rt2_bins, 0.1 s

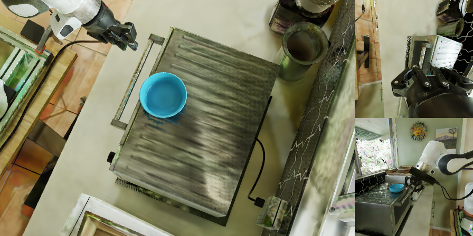R 424 288 290, 48 9 -87, 84 23 49, 32. Camera 755 -52 1372, -12 21 -97, 88 48 0

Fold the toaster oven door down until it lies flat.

0 128 129 128 129 127 124 164
